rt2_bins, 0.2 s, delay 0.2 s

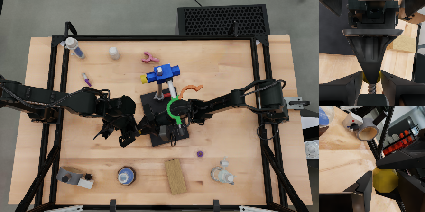R -74 79 123, -38 91 -19, 42 35 84, 26. L -76 85 123, -34 -52 -78, -82 -24 52, 26. Camera -160 -3 949, 21 1 -98, 0 -100 -1

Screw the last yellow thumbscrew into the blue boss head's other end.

0 128 128 128 128 128 128 255 128 128 128 128 128 128 105
